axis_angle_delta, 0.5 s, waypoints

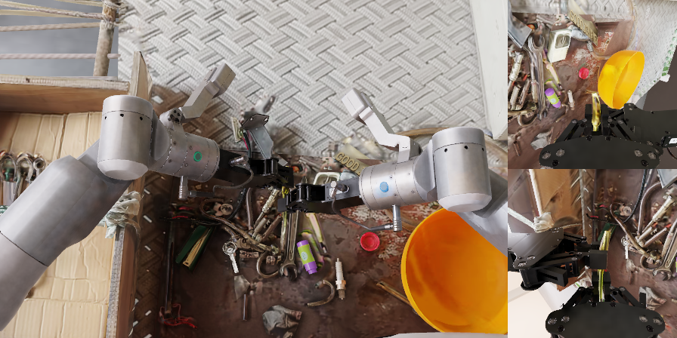R 338 6 179, 0 74 -67, -1 -67 -74, 5. L 374 14 179, 0 -75 -66, -1 -66 75, 10. Camera 131 53 988, 31 0 -95, 1 -100 0

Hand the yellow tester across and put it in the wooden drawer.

right position: 0.2 -0.1 0.1; gripper: 2.7
left position: -0.1 0.0 -0.1; rotation: 0.54 0.26 -0.80 0.1; gripper: 0.0
